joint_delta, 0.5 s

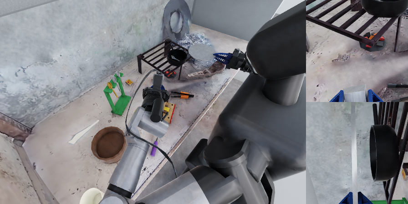R joints 51 -40 -32 -121 -168 38 -114, 297 -394 236, 96 28 0, 0 0 -100, 4. L joints -43 76 -45 -134 50 22 65, 396 18 228, 50 -79 -36, -85 -53 0, 22. Camera 106 382 750, 38 -43 -82, -74 -67 0

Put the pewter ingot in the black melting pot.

R500500500500500500500496 L388350465550455630450478
